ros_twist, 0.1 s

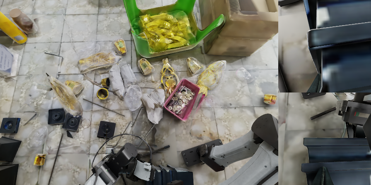R -54 -17 107, 29 61 -74, 94 -33 9, 0. L 23 -4 35, -36 -67 -65, -89 45 3, 6. Camera 148 1 765, 28 -9 -96, -30 -95 0

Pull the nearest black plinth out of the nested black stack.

right_twist: {linear: {x: 0.000, y: 0.000, z: 0.000}, angular: {x: 0.00, y: 0.00, z: 0.00}}
right_gripper: {position: 0.000}
left_twist: {linear: {x: 0.000, y: 0.000, z: 0.000}, angular: {x: 0.00, y: 0.00, z: 0.00}}
left_gripper: {position: 0.000}
